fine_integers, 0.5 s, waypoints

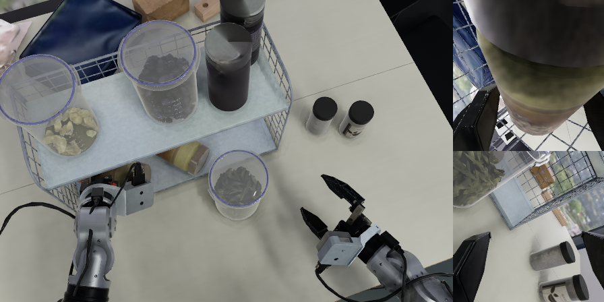R 254 -195 114, 91 35 -22, 38 -47 80, 75. L 428 142 68, 73 -4 -68, -64 29 -71, 62. Camera 128 7 846, 32 -11 -94, -32 -95 0
25426,-19494,11370,17416,13554,16867,7542,42841,14164,6800,-14190,19583,-6677,6161

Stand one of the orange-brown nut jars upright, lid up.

25426,-19490,11368,17421,13569,16853,7586,41990,14180,8046,-17479,14167,-10996,4762
